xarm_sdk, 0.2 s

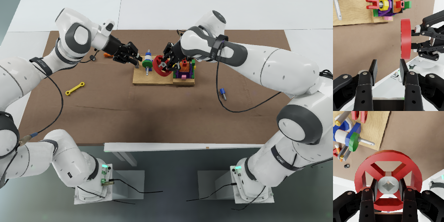R 438 34 241, -1 62 -79, -95 -25 -18, 38. L 429 153 288, -4 -70 -71, -6 -71 71, 39. Camera -179 1 1049, 42 2 -91, 0 -100 -2
right.set_servo_cartesian([437.8, 33.7, 241.3, -166.9, 36.2, -67.6])
right.set_gripper_position(371)
left.set_servo_cartesian([428.7, 152.5, 287.8, 135.1, -0.8, -3.8])
left.set_gripper_position(375)

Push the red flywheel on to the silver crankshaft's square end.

right.set_servo_cartesian([440.9, 57.8, 234.0, -166.0, 39.9, -71.0])
right.set_gripper_position(4)
left.set_servo_cartesian([427.4, 152.5, 287.3, 135.2, -0.6, -3.9])
left.set_gripper_position(369)
